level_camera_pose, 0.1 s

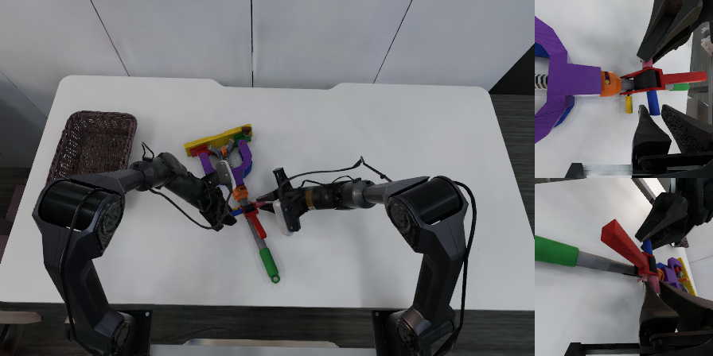R 12 838 307, -81 57 12, -31 -59 75, 16. L -74 837 271, 58 79 -19, 31 -43 -85, 29. Camera 903, 2 91 41, 100 -3 0
R503709327419557512469441575016 L482709318558579481531457415029

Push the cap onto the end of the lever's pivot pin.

R502709326419558512469441574000 L482709319559579483533457416029
